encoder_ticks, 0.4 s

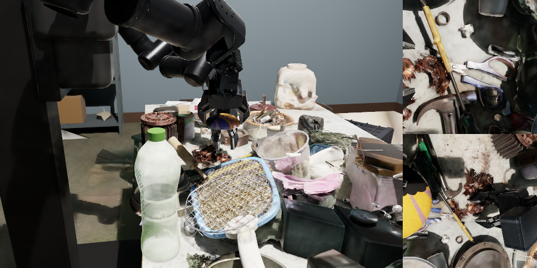R joints -12 -87 34 -126 -33 28 45, 334 -281 202, 9 50 -86, 98 -17 0, 87. L joints -35 5 -66 -84 -14 60 -55, 388 -105 56, 0 -41 -91, -100 -5 2, 45. Camera 133 -1102 476, 16 92 -34, 99 -17 1
1912,1060,2439,618,1667,2366,2557,87,1645,2105,1300,1098,1888,2736,1427,45

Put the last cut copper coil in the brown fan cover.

1912,1060,2439,618,1667,2366,2557,46,1650,2082,1297,1151,1892,2704,1449,46
